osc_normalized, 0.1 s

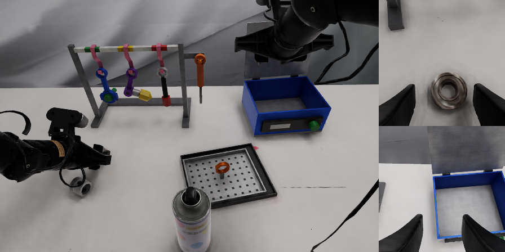R 485 -162 229, 67 -1 -74, -3 -100 -1, 38. L 421 249 27, 68 -16 -72, -24 -97 0, 59. Camera 16 -12 480, 73 4 -68, 1 -100 -5

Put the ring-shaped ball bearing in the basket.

[0.000, 0.000, 0.000, 0.000, 0.000, 0.000, 0.24, 0.012, -0.004, -0.012, 0.000, 0.000, 0.000, -0.21]
